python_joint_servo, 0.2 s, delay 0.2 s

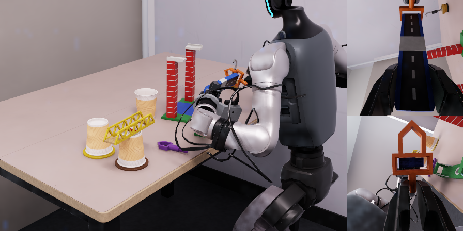R joints 11 -45 -5 -21 94 54 41, 165 -77 121, 36 93 11, 33 -1 -94, 9. L joints 5 33 20 -21 80 -69 29, 190 68 129, 39 -91 16, 35 -1 -94, 36. Camera -489 1169 564, 55 -75 -37, -80 -60 1
right.servo_j([0.196, -0.778, -0.083, -0.372, 1.646, 0.941, 0.720])
right.gripper.move(0.009)
left.servo_j([0.095, 0.568, 0.353, -0.361, 1.390, -1.197, 0.515])
left.gripper.move(0.036)

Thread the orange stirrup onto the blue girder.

right.servo_j([0.187, -0.748, -0.059, -0.402, 1.662, 0.932, 0.658])
right.gripper.move(0.000)
left.servo_j([0.095, 0.568, 0.353, -0.361, 1.390, -1.198, 0.514])
left.gripper.move(0.024)
